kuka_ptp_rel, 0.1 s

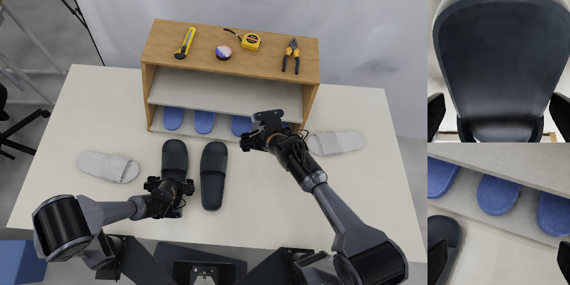R joints 18 88 -62 -9 36 16, 359 -140 192, 56 15 -82, 25 -97 -1, 99. L joints -56 94 -28 69 26 63, 233 134 30, 52 0 -85, -3 100 -1, 98. Camera 2 -4 893, 42 1 -91, 8 -100 3

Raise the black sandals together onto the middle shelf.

R: GRIP(99.1)
L: PTP_REL {A1 -0.02, A2 -0.09, A3 0.09, A4 -0.07, A5 0.00, A6 0.07}
L: GRIP(99.0)
